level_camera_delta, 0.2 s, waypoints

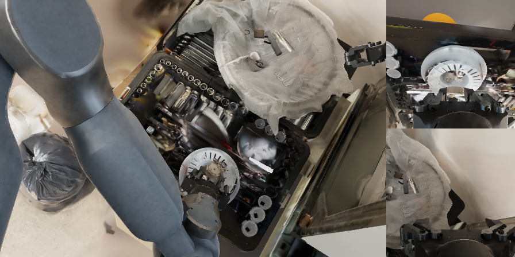R 456 639 417, 24 84 49, 92 -36 17, 103. L 164 823 204, 29 77 57, -89 1 45, 31. Camera 870, 14 93 34, 99 -15 0

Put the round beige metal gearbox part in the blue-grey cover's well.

R500500500500500500500 L502501501500500500489
